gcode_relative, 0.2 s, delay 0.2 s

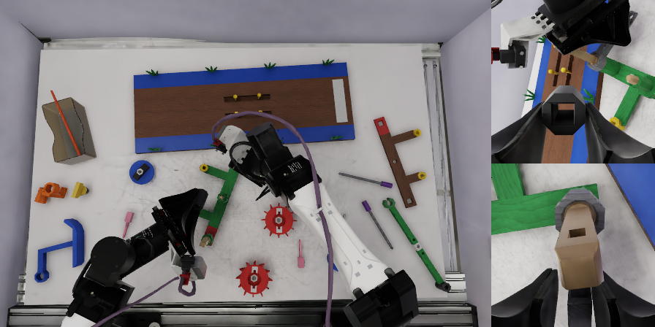R 407 -32 61, 22 42 -88, 87 -49 -1, 27. L 318 88 196, 51 -83 -22, -65 -20 -74, 26. Camera 310 -6 841, 13 -1 -99, 0 -100 1

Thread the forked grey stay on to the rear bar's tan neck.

T1 G91 G1 X-10.1 Y-37.0 Z36.8 A-1.3 B1.0 C-9.0 S28.1
T2 G91 G1 X20.8 Y-10.4 Z-1.5 A-0.8 B11.3 C10.5 S14.2
